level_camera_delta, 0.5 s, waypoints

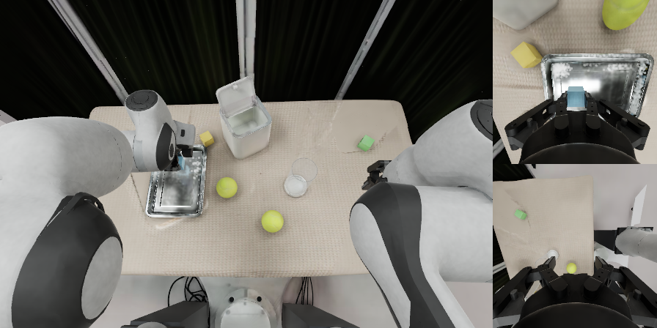R 251 541 126, 2 100 -1, -3 -1 -100, 85. L -234 800 348, -1 100 -1, -2 -1 -100, 32. Camera 853, -1 92 39, 100 1 0

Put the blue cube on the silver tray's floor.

L503512508501499499532
